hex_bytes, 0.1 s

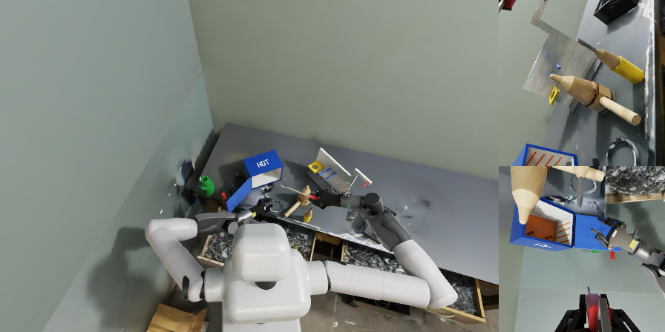R 259 1049 533, -77 50 39, -44 2 -90, 18. L 82 1221 590, 76 31 57, 7 83 -55, 27. Camera 1340, -2 83 56, 100 2 0

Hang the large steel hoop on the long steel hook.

800800800800800800FFF72F7DD87B7A673B78B9BA
